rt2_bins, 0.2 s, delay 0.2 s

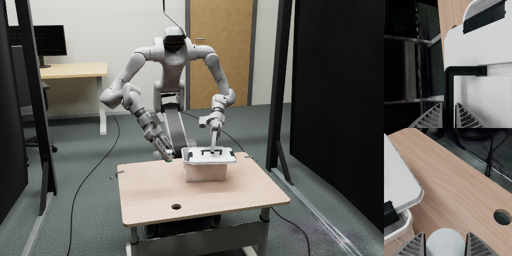R 564 -142 180, 45 49 -75, 74 -68 1, 47. L 559 83 175, 78 -33 -54, -54 10 -84, 13. Camera 2142 -414 904, -91 22 -34, 24 97 0

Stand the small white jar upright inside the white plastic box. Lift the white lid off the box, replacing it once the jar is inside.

0 129 126 128 128 128 128 250 128 129 143 128 129 131 255
